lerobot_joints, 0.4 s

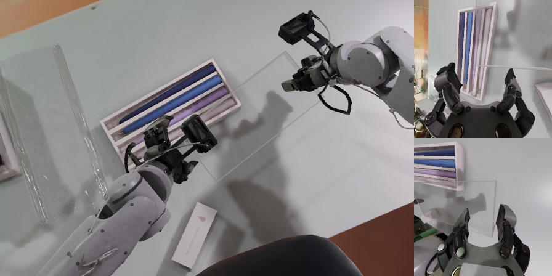R joints -24 -38 15 -74 2 -5 52, 501 -257 87, 25 43 -87, 35 -87 -34, 62. L joints 46 -60 -23 -97 71 -6 -46, 447 17 84, 52 -41 -75, -85 -35 -39, 101. Camera 192 33 1288, 20 -6 -98, -29 -96 0
{"right_j1.pos": -23.9, "right_j2.pos": -37.6, "right_j3.pos": 14.5, "right_j4.pos": -73.9, "right_j5.pos": 1.8, "right_j6.pos": -4.9, "right_j7.pos": 51.8, "right_grip.pos": 51, "left_j1.pos": 46.2, "left_j2.pos": -60.2, "left_j3.pos": -22.8, "left_j4.pos": -96.8, "left_j5.pos": 70.7, "left_j6.pos": -6.4, "left_j7.pos": -46.2, "left_grip.pos": 83}

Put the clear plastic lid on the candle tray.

{"right_j1.pos": -24.0, "right_j2.pos": -43.1, "right_j3.pos": 14.4, "right_j4.pos": -76.7, "right_j5.pos": 1.1, "right_j6.pos": 4.4, "right_j7.pos": 49.2, "right_grip.pos": 50, "left_j1.pos": 45.6, "left_j2.pos": -53.4, "left_j3.pos": -26.1, "left_j4.pos": -94.4, "left_j5.pos": 70.0, "left_j6.pos": -14.5, "left_j7.pos": -37.0, "left_grip.pos": 83}
